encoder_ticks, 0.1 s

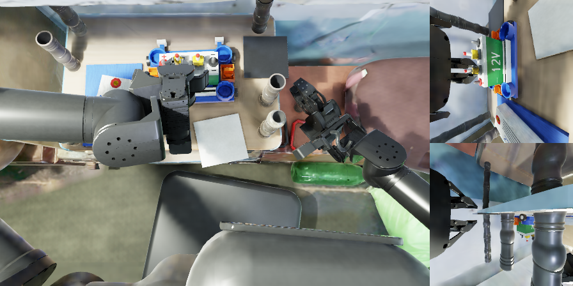R joints -6 -53 50 -95 48 -4 -29, 450 -160 6, 76 65 0, 0 0 100, 28. L joints -96 52 -122 -137 -63 14 -80, 440 154 130, 73 12 -68, -10 99 7, 15. Camera 168 55 730, 16 1 -99, 5 -100 0
1982,1442,2616,970,2593,2002,1714,28,960,2638,655,493,1327,2212,1137,15

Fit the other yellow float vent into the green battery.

1982,1442,2616,970,2593,2002,1714,28,960,2638,655,493,1327,2213,1137,46
